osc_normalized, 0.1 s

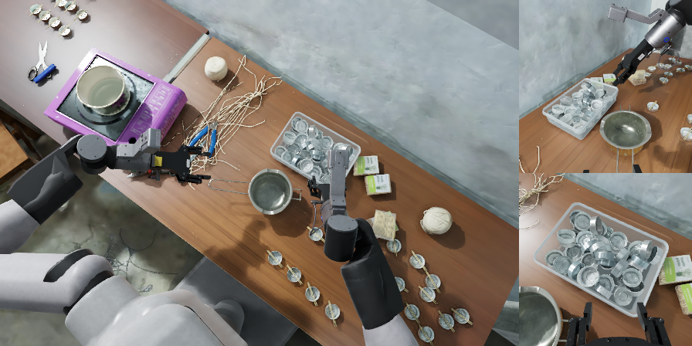R 492 57 132, 50 39 -77, 62 -78 0, 55. L 298 309 177, 64 -63 -44, -71 -71 -1, 55. Camera 202 28 1034, 20 19 -96, 68 -73 0

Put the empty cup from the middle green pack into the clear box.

[-0.044, -0.105, 0.035, 0.010, -0.021, -0.027, -0.67, 0.000, 0.000, 0.000, 0.000, 0.000, 0.000, -0.60]
